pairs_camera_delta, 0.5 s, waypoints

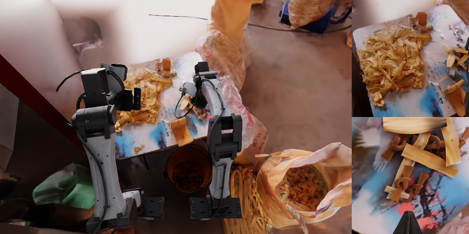R 112 -66 1016, -2 29 96, 48 -84 26, 0. L -172 -83 702, 8 -37 92, 99 10 -5, 98. Camera 974, 0 -48 -88

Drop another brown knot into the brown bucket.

R: position x=+5 y=+22 z=+39 rotation rx=-12.9 ry=+4.9 rz=+8.5 grip=+31 | L: position x=+0 y=+0 z=-1 rotation rx=-0.3 ry=-0.1 rz=-0.3
